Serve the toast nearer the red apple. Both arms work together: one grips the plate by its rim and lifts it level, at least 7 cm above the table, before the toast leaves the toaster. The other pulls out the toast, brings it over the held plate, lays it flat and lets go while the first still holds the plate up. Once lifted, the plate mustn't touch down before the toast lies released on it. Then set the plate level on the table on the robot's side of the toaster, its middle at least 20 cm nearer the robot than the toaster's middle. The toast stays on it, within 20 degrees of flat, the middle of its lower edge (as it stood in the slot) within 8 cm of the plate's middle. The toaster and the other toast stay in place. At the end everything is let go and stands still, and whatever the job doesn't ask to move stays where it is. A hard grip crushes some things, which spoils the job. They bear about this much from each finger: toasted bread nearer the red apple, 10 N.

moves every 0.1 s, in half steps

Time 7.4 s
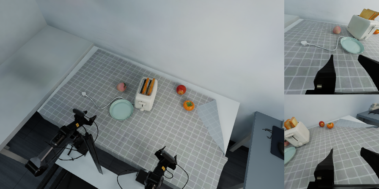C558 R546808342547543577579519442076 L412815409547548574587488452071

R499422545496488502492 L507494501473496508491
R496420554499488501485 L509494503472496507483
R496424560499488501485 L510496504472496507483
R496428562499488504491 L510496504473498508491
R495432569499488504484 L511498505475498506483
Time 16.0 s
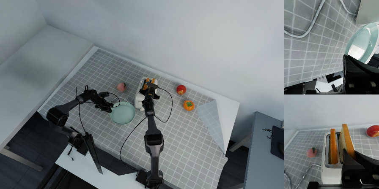C558 R515797449508558581594523474012 L446815414544589491588455485003

hold
hold
hold
R507472498
R514444497
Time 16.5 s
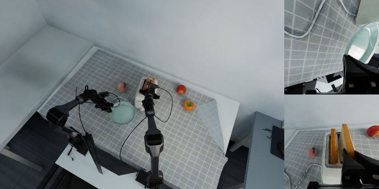C558 R515796449508559581594522475012 L446815414544589491588455484003

R521412495
R527390492
R529394489
R528406488
R520444491
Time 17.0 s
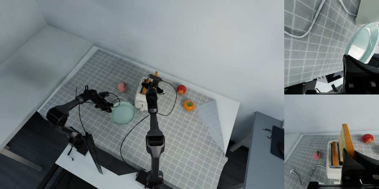C558 R519775449507557582594524475012 L446815414544589491588455484003

R511476494
R506500497
R506506500
R504506501
R504504501
R504504501
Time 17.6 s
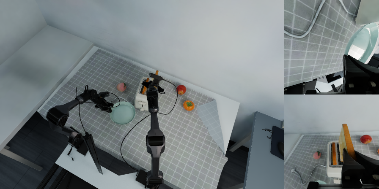C558 R520773448507558581594524475012 L446815414544589491588455484003

R504504501
R501504501
R501504501
hold
hold
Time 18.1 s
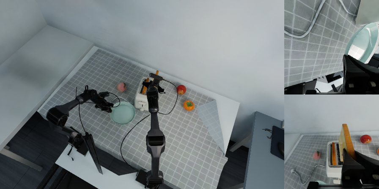C558 R520773448507558581594523475012 L446815414544589491588455484003

hold
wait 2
R495484479504504507500
R489468457508506515500
R478456436511506527500
R468442429517506532500
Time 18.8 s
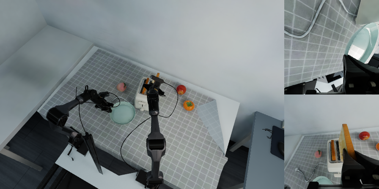C558 R520771441506558581591530471012 L446815414544589491588455484003

R465446437515504531500
R454460438515504536500
R444474437514502541500
R453484451511502532500
R446492455511500535500
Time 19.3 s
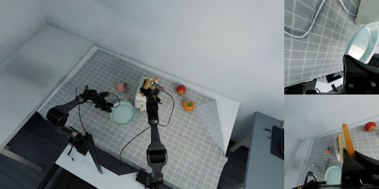C558 R513766429497553585581551471012 L446815414544589491588455484003

R438500453511500538500
R448500462509500531500
R442506465510498534500
R437514465510498536500
R442512471507498534500
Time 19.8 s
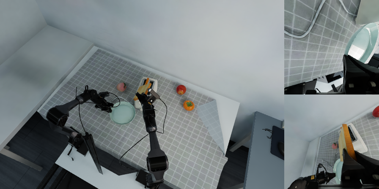C558 R502769421487549586568568472012 L446815414544589491588455484003

R438518472505498535500
R437524471505498535500
R438524472504498534500
R438528472503498535500
R437532471503498535500
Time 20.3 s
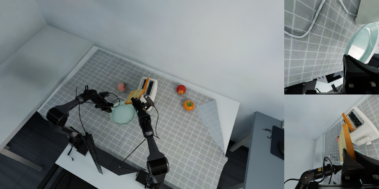C558 R490777416476546586552580472012 L446815414544589491588455484003

R437532471503498535500
R440538468501498534500
R444542466500500535500
R445544465500500535500
R449548466498502534500
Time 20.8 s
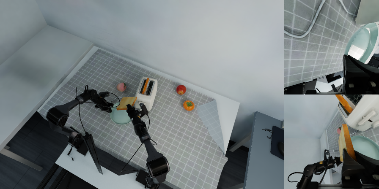C558 R479788409467542584534589469012 L446815414544589491588455484003

R452552466498502534500
R465544473499502527500
R472548480498502523500
R475552482499500516500
R478550485500498511500
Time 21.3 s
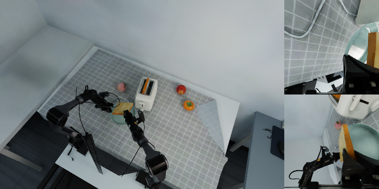C558 R473797405463538584520592467012 L446815414544589491588455484003

R481548488500498508500
R486536492502498507500
R489530495503498506500
R491518495503498503517
R493510496501498501517
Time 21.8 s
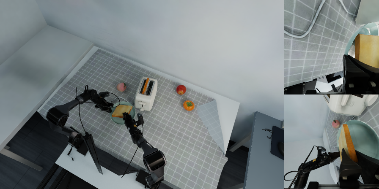C558 R472805404461537584516593467023 L446815414544589491588455484003

R494504495501498501511
R494504495
R494504495
R494504495
R496504496
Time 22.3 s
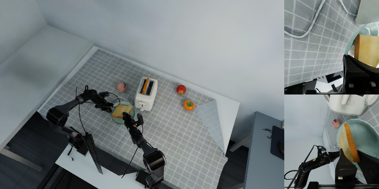C558 R471805403461537584516593467029 L446815414544589491588455484003

R500508494490498496500
R501510493481498491500
R505514489468500484500
R508512486461500480500
R513506480460496484500
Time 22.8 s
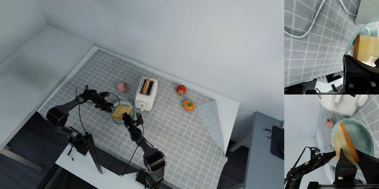C558 R471808402463551578524586455029 L446815414544589491588455484003

R508500480471500490500
R511496477476502488500
R517484467481504488500
R528474455481506488500
R535450442490504490500
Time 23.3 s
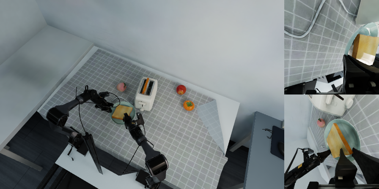C558 R474808395468567567531574440029 L446815414544589491588455484003

R536432435494502497500
R533424435
R532428437
R521456457
R512476476
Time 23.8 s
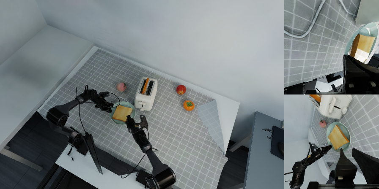C558 R480795386469568567530574440029 L446815414544589491588455484003

R504488487
R501492493
R501492493
R501490493
R501492496
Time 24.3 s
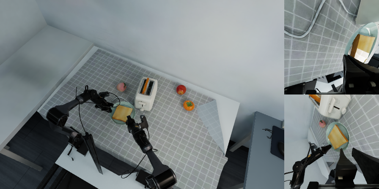C558 R480794384469568566531573439029 L446815414544589491588455484003

R500494497
hold
hold
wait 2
L500524500
L500548500
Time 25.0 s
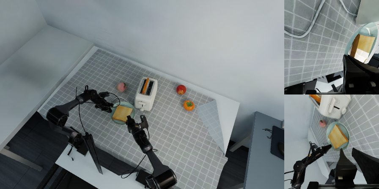C558 R480794384469568566531573439029 L445816414544589491588455484003

L500576497
L501592499
L500578500
L501574501
L501576501
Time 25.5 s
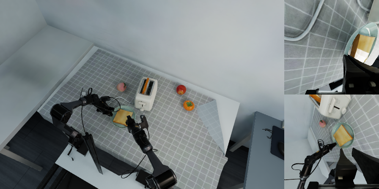C558 R480794384469568566531573439029 L446830413544589490588455484003

L500572500
L499560499
L497542497
L497532497
L496524496499502501515
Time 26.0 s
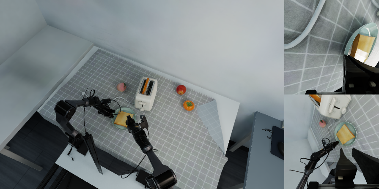C558 R480794384469568566531573439029 L446838414545589491587454484005

L497518494499502501515
L494514495499500501511
L494514495
L493514493
L491514492
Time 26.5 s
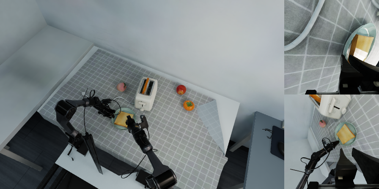C558 R480794384469568566531573439029 L446839414546589491587454483017

L486500495
L483484498
L473456502
L465434505
L461418507497502500517
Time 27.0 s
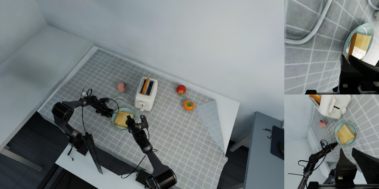C558 R480794384469568566531573439029 L442834414545589491587454483021

L456408509497502500517
L469434504499500501509
L482464499
L493486499
L496490502
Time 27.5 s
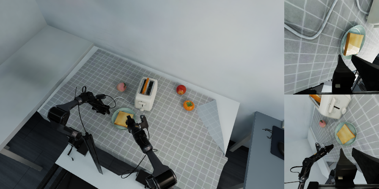C558 R480794384469568566531573439029 L438825415545589490588454484034

L496490502
L496490502
L497492500
L499494501
hold
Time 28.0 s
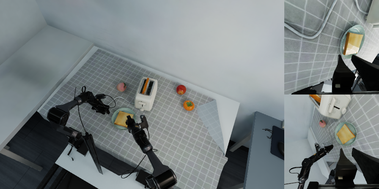C558 R480794384469568566531573439029 L438824415544589490588455484034

hold
hold
hold
hold
hold
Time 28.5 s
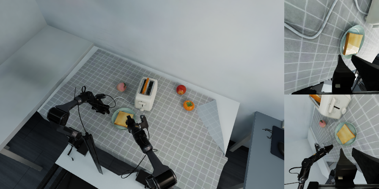C558 R480794384469568566531573439029 L437824415544589490588455484034

hold
hold
hold
hold
hold
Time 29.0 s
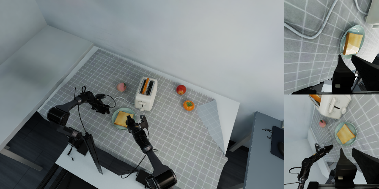C558 R480794384469568566531573439029 L437824415544589490588455484034

hold
hold
hold
hold
hold
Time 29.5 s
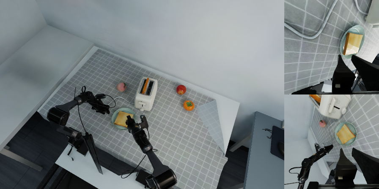C558 R480794384469568566531573439029 L437824415544589490588455484034

done
